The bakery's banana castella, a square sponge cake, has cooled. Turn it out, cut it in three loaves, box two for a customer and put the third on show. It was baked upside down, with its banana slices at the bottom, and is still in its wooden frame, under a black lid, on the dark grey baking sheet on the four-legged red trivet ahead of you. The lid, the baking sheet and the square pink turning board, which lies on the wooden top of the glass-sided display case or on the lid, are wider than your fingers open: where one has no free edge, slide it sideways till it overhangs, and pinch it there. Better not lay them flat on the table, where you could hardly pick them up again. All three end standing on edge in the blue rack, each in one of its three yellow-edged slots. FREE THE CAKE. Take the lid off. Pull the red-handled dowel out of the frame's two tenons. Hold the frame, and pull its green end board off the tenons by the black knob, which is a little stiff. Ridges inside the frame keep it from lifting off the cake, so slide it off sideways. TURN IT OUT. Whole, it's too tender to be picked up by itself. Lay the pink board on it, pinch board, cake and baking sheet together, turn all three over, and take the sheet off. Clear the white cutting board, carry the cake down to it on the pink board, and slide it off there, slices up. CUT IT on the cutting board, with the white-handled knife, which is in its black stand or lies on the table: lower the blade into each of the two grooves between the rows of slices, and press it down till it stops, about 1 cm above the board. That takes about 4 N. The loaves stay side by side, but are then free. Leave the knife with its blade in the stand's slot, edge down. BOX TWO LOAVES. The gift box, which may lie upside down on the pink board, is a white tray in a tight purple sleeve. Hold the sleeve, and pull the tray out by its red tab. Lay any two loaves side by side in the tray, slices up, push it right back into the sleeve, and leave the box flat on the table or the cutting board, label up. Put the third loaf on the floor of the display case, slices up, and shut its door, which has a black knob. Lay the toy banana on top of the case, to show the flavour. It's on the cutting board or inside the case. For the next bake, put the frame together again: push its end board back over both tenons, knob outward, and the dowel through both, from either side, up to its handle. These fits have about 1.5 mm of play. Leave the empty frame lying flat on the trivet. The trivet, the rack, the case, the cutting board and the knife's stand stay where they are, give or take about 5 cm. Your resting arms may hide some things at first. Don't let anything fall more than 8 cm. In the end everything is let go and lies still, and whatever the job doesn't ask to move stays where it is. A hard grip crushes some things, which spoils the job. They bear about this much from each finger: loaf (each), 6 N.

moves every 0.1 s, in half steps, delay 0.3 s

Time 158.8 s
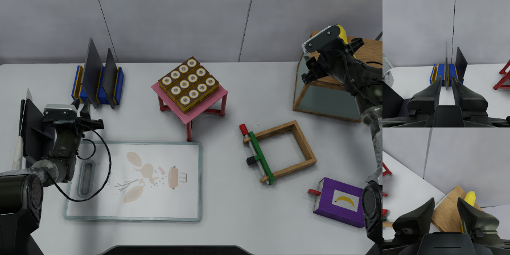C565 R575695392485561578580460545048 L425720371504527596600503496023

R448508489521484481500
R438512487524482480489
R434512483526482479489
R445510485523484482494
R439512480525484482500
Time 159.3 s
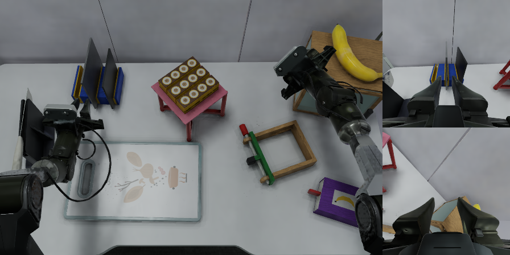C565 R562698389483552584565442549045 L425720371504527596600503496023

R434512476528482481500
R445510481525484482500
R438512476526482480500
R434514472528480479500
R445514477523484482500
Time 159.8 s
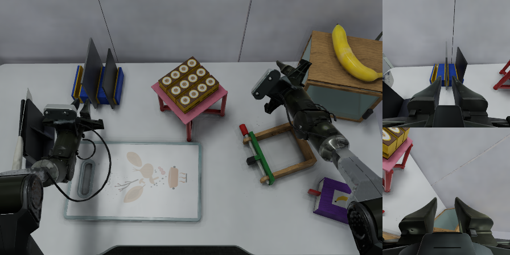C565 R550702384478541589551427546037 L425720371504527596600503496023

R440520472525482482500
R435524468526480480500
R448522474521482485500
R444522468522480483500
R438522461526478480500
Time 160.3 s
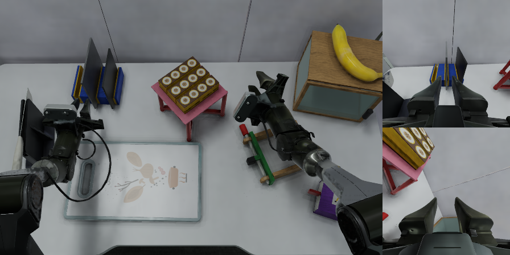C565 R538704378471528592536414538037 L425720371504527596600503496023

R451518468520482484500
R447520462522480483500
R445520455523478482500
R456518462520482484500
R456516462519482486500
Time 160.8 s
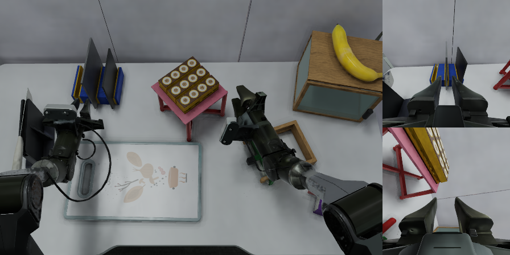C565 R527707371461518590520406528037 L425720371504527596600503496023

R461514464516484487500
R463514465516486487500
R466514468514488488500
R478512480509492493500
R483510484507492494500
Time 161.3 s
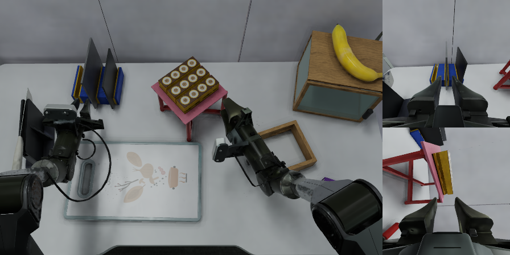C565 R518710363452511587508402517037 L425720371504527596600503496023

R485510485507492494500
R484512482507492494500
R482512481507492494500
R482512481504494495500
R483512484504494495500
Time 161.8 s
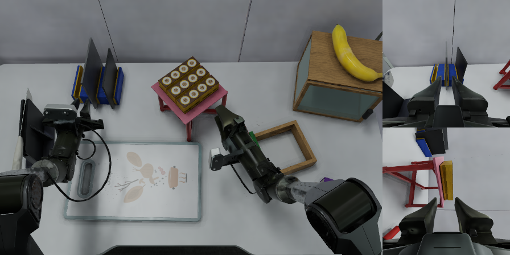C565 R515710359448508585503401511037 L425720371504527596600503496023

R487512486504494495500
R491510492
R494510493
R495508496
R495510496
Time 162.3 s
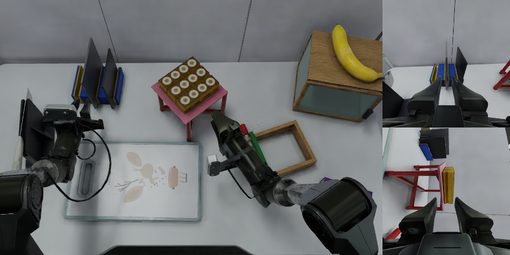C565 R512711356445506583499400507037 L425720371504527596600503496023

R495510496
R495510496
R496506498
R498504499
hold
hold
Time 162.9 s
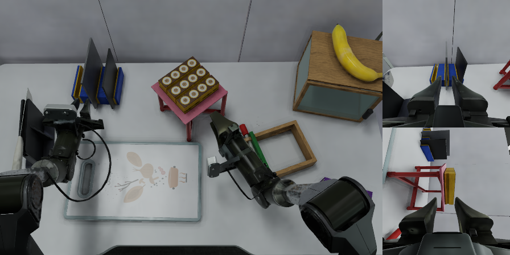C565 R511712355444506583499400506037 L425720371504527596600503496023

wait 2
R494510508
R488518517
R482514527504500502500
R479502534507500505500
R479492534508500506500
R482490532508500506500
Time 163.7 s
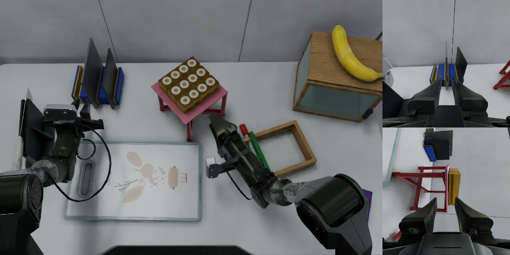C565 R510715356444508582498400508037 L425720371504527596600503496023

R486490529507500505500
R491488520505500504500
R492488518
R492490518
R491492520
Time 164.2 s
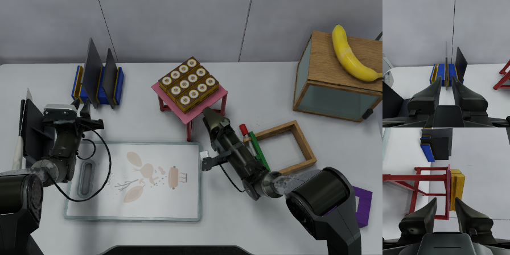C565 R506716361443504582499400504037 L425720371504527596600503496023

R491494522501502503500
R494496519
R496498514
R500500511
R501498509
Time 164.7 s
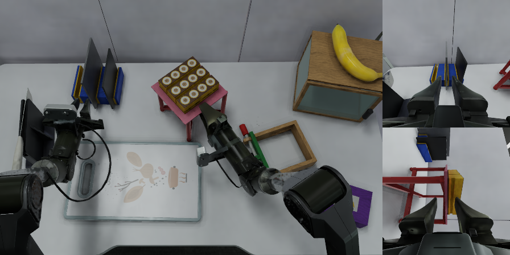C565 R505715364443501582501400502037 L425720371504527596600503496023

R502498510
R502498510500502500463
R501498507500500500463
R502498505500500500479
R503500503
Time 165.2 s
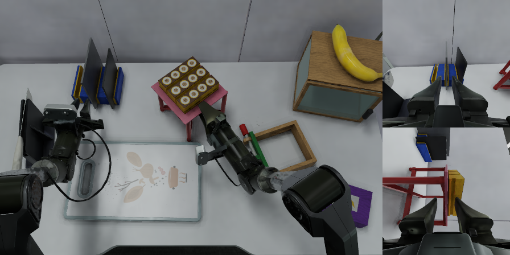C565 R504715365443501582501400502037 L425720371504527596600503496023

hold
hold
hold
hold
hold
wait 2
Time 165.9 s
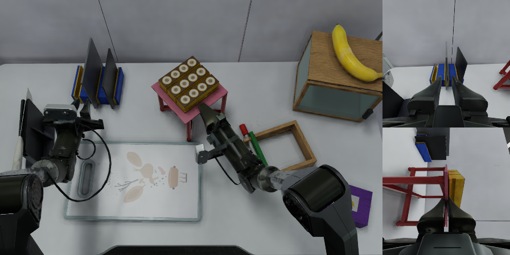C565 R504715365443501582501400502005 L425720371504527596600503496023

hold
R499478497500498500496
R498458495502496501496
R490448483504488500496
R482440471511480500496
R467442455514470502496
R455442446516462504496
R444452437516458504496
R438460430514456504496
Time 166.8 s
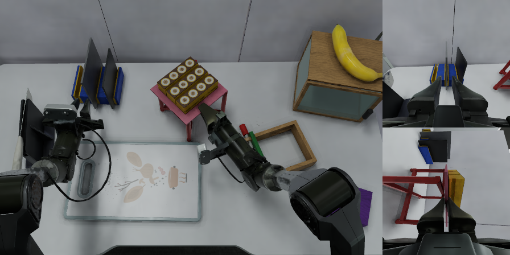C565 R504713364440505580497400504005 L425720371504527596600503496023

R435466427514454504496
R434468426513452505496
R433472424510452507496
R434476424508452508496
R441484425505454504496
